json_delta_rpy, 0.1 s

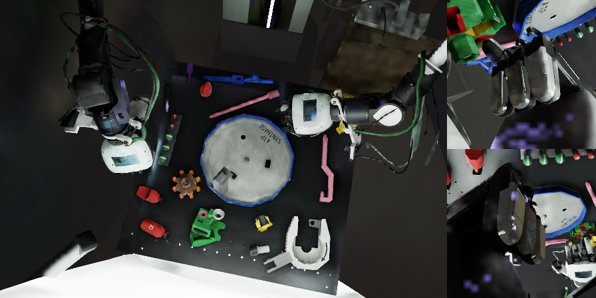R 465 -209 162, -66 23 -72, -75 -21 62, 95, tips 12 134 72, 15 11 81, 16 74 8, 35 72 0, 52 73 -14. L 309 128 34, -58 -28 -77, 42 -91 1, 37, tips 33 -99 69, 30 -36 71, 21 -72 11, 36 -69 -3, 50 -67 -14. Camera 735 22 1182, -25 -5 -97, -22 98 0

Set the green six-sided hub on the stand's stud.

{"left": {"rotation": {"roll": -0.1, "pitch": 0.1, "yaw": 0.1}, "grip": 0.22, "thumb": {"thumb_x": 0.0, "thumb_y": 3.6, "thumb_z": -0.9}, "index": {"index_x": 0.1, "index_y": -3.2, "index_z": -1.0}}}
